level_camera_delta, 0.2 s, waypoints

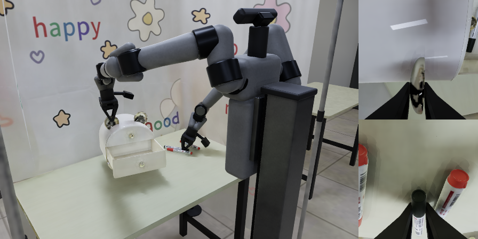R 26 678 1414, -35 93 11, -32 -1 -95, 15. L -295 437 1211, 8 100 4, 38 1 -92, 16. Camera 694, 0 34 94, 100 0 0

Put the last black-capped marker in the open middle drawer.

R497500498500499500490 L501502499500500499487
